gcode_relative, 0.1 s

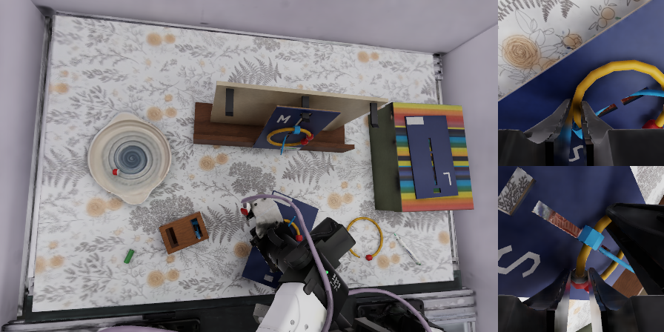R 184 -2 81, 52 37 -77, 67 38 64, 14. L 212 49 81, 22 13 -97, 55 -83 1, 7. Camera 315 218 702, 12 -19 -97, -1 -98 19

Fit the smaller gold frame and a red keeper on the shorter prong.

T1 G91 G1 X0.8 Y-1.6 Z-1.2 A-0.7 B-0.5 C-0.8 S0.0
T2 G91 G1 X-0.4 Y0.5 Z-0.1 A0.0 B0.0 C0.0 S0.0
